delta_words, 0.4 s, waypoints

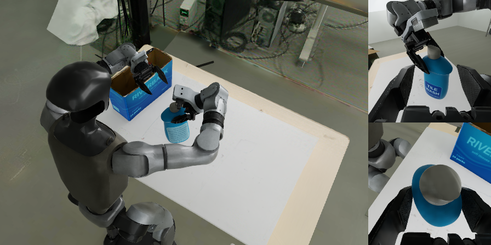R -29 889 650, -74 67 9, 10 -2 99, 58. L -84 829 715, 62 12 -77, -78 11 -61, 59. Camera 1083, 0 82 57, 100 0 0

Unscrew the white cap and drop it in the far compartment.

R left 10 up 8 away 11 tipaway 1 ccw 3 tipright 1 close 39 L right 7 down 3 near 4 cw 3 tipright 1 close 1
